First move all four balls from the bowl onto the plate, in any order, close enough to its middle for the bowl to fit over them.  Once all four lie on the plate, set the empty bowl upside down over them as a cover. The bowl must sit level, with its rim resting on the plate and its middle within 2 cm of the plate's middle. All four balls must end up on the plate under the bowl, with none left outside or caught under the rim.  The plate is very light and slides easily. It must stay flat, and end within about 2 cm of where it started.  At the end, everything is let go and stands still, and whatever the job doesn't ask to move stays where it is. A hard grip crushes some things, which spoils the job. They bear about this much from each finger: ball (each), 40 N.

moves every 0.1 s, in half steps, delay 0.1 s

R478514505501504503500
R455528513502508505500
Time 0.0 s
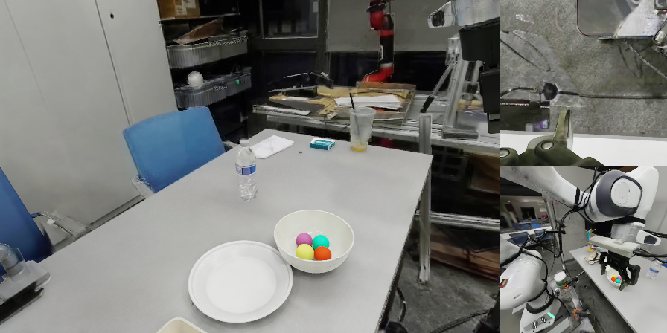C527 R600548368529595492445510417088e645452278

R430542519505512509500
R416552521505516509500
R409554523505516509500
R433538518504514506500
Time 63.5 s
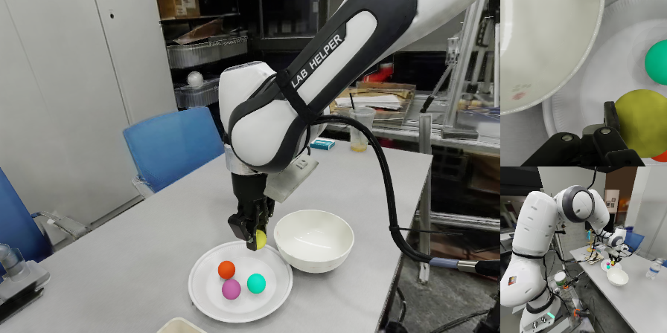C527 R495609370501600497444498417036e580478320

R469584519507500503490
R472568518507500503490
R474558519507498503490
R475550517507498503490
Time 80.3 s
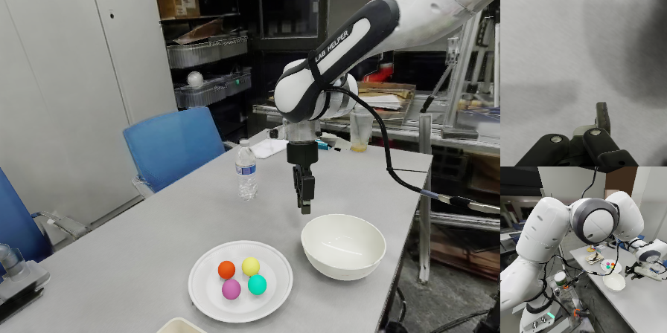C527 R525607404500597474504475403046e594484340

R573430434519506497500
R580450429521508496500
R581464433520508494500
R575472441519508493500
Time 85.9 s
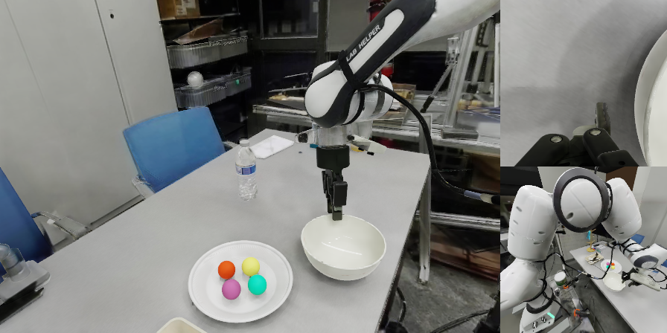C527 R543612398502596473498474404046e599477337

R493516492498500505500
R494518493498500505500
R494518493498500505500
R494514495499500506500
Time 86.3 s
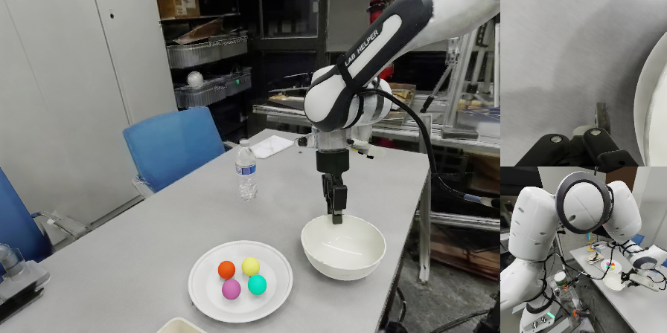C527 R543614397503596473498473404046e599478338

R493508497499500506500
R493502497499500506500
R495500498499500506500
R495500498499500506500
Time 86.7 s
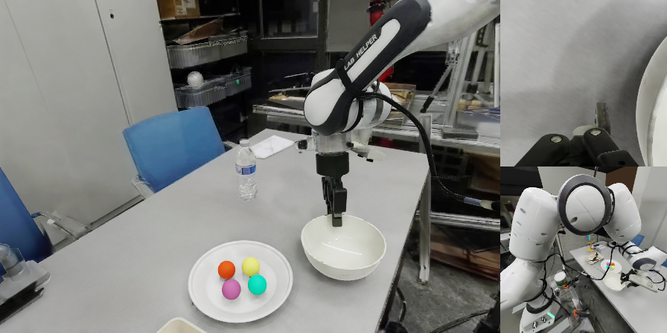C527 R543615396503596473498473404046e598479338

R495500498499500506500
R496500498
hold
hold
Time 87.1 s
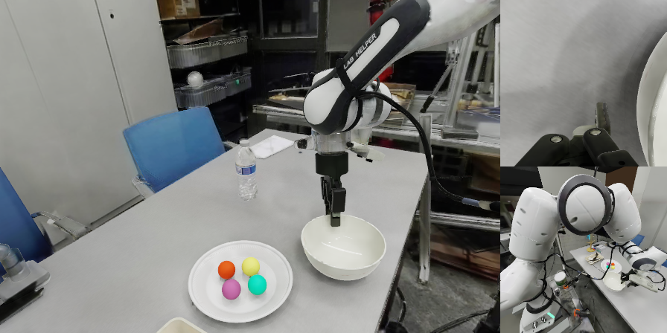C527 R542615397501596472499472404046e598479338

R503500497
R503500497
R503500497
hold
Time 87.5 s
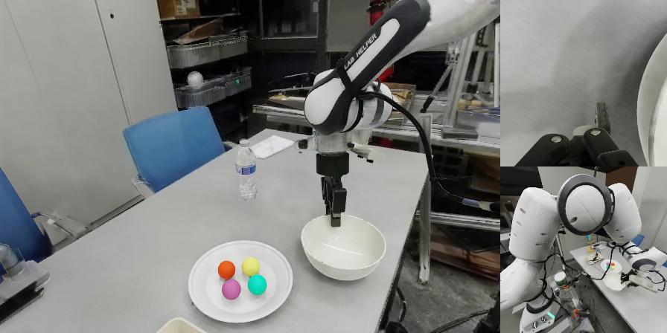C527 R543615396500596472499472404046e598479338

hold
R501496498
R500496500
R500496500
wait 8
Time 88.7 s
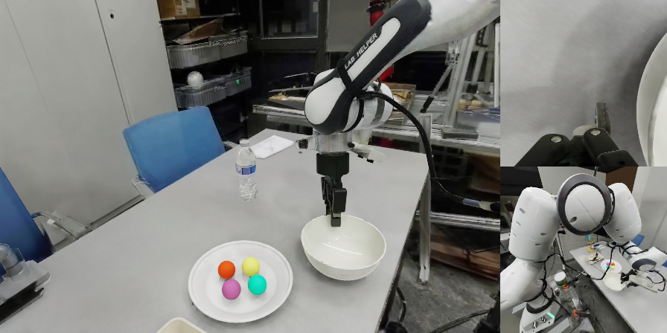C527 R542615396500596472499472404046e599479338

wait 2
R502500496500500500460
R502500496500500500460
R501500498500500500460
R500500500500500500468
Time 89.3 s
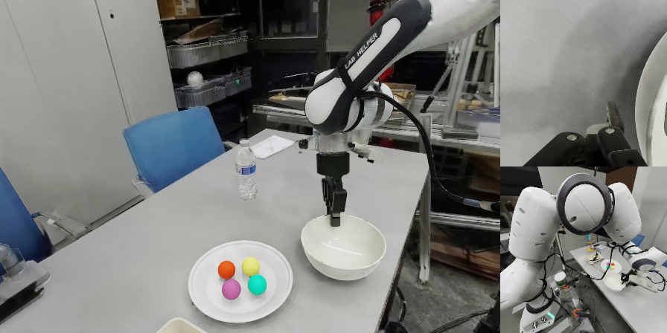C527 R543615396500596472499472404022e599478338

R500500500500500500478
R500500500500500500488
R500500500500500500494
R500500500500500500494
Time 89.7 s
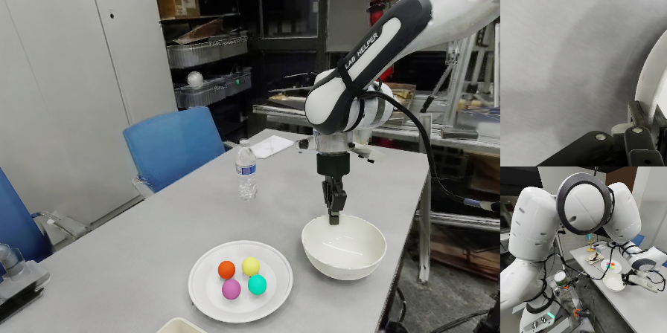C527 R543615396500596472499472404006e599477337

R500500500500500500494
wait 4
R500474500504500500494
R500448500509500500494
R500426500524500500494
R503414499538500499494
R506416492550502496494
R509422484553502495494
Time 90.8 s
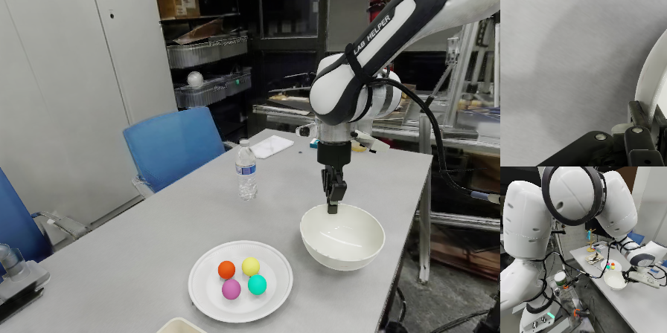C527 R541605398498599486500486401006e601471330

R513432482555502494494
R514438484554504496494
R514444489554504498494
R511448490553504500494
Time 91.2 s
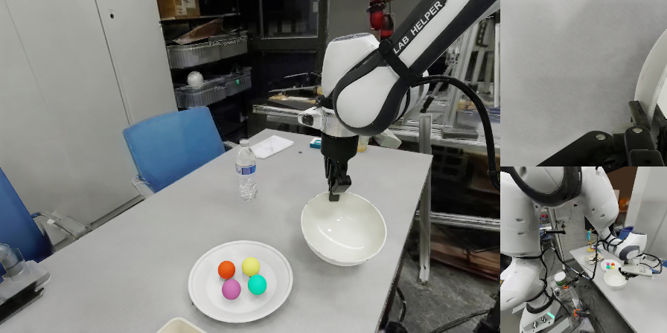C527 R542597397500599514501514401006e604462318

R509452491553504500494
R504454491552504501494
R499456493553504504494
R497456497553504504494
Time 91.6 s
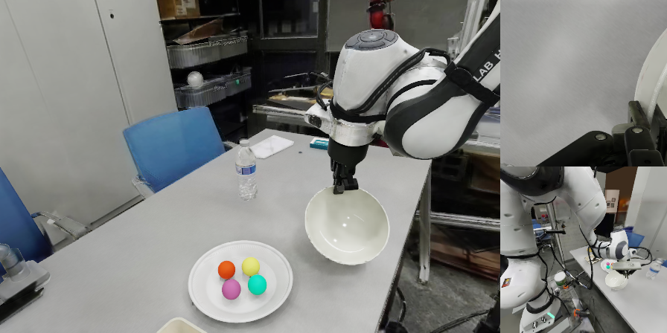C527 R544592396501593537502537407006e606459311

R496456500553504504494
R494456504555504505494
R498456510556504503494
R496454514557504504494
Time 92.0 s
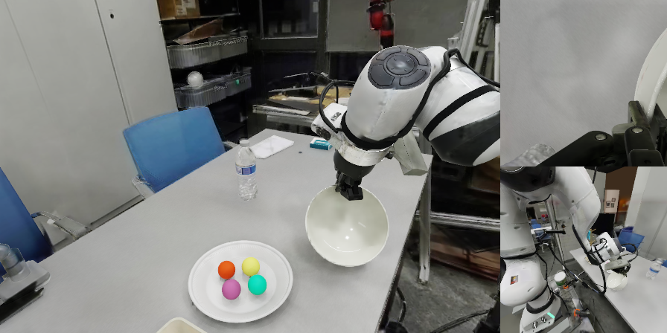C527 R544589394500579561502561421006e607457306

R495454515559504505494
R493454516559504505494
R491456516561502506494
R488456512561500506494
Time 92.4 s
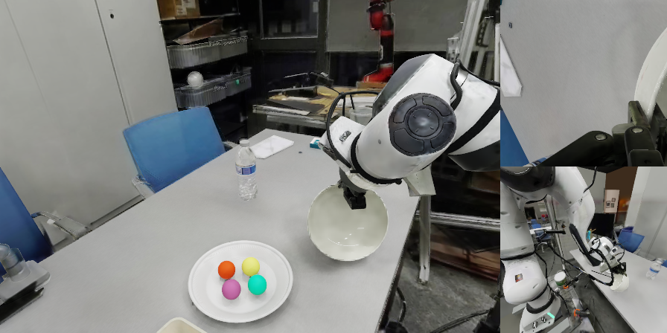C527 R546586394502561580501580439006e606456303

R483462512561500506494
R482468511562498504494
R479478512562498504494
R475486513562496504494
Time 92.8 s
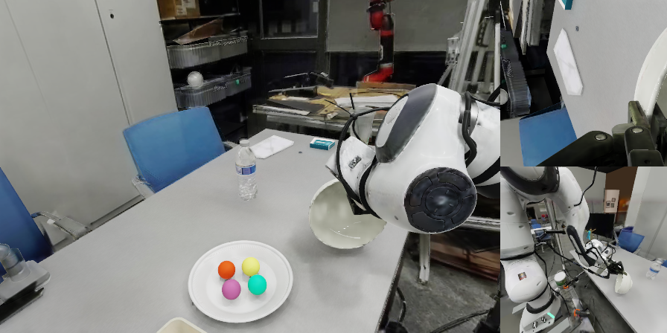C527 R547582393503540592501592460006e602458301

R473496512561496506494
R469502510561494506495
R466512511562492504495
R462518511562492504495
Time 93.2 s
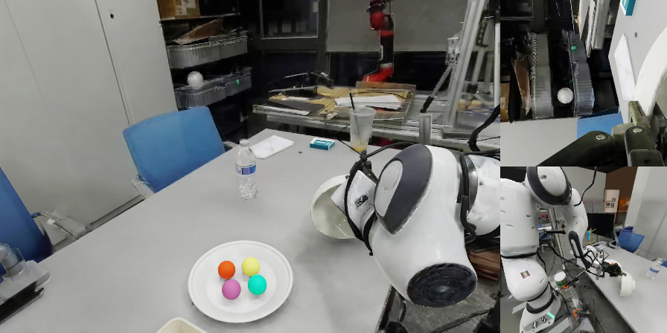C527 R549583392504511599502599489006e587466301

R458528512562492504495
R458536512559494505495
R460540506544496504495
R462538502531496505495
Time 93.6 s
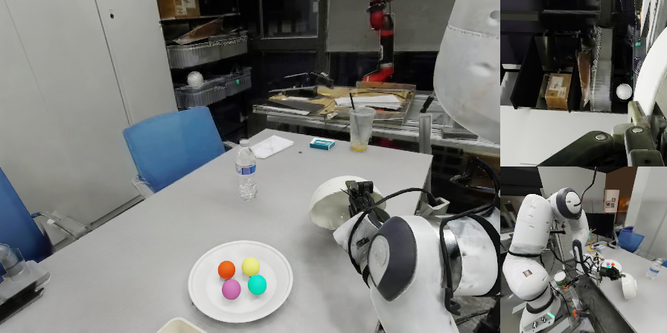C527 R549587393501487599503599513006e571479301

R463528499519496506495
R467512500514498508495
R470514498507498508495
R472516494503496508495
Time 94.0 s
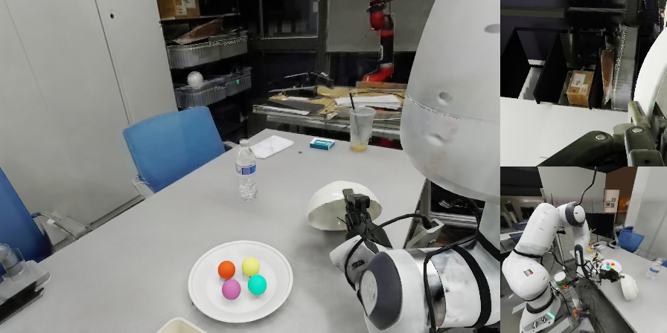C527 R547590392501481598503598519006e565487301

R474520490503496508495
R474522484501496507495
R475526482499496506495
R474526484499496506495
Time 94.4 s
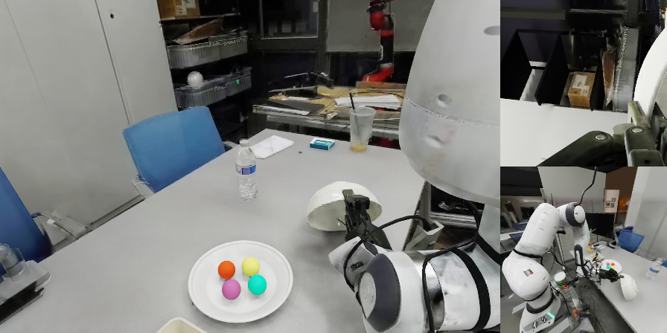C527 R547590391502481598503598519006e565487301

R477526488499496506495
R477526492499496506495
R477526492499496506495
R477526492499496506495
